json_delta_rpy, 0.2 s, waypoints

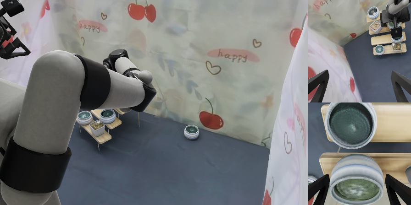R 520 101 180, 13 -5 -99, 33 94 0, 78. L 272 257 492, 76 2 -65, -31 -86 -39, 89. Camera -208 -458 818, 71 39 -58, 48 -88 0

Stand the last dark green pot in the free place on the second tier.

{"right": {"position": {"x": -16.9, "y": 8.5, "z": 40.4}, "rotation": {"roll": 0.0, "pitch": 0.2, "yaw": 0.1}, "grip": 0.87}, "left": {"position": {"x": -0.1, "y": 0.7, "z": -0.7}, "rotation": {"roll": -0.1, "pitch": -0.5, "yaw": 0.0}, "grip": 1.00}}
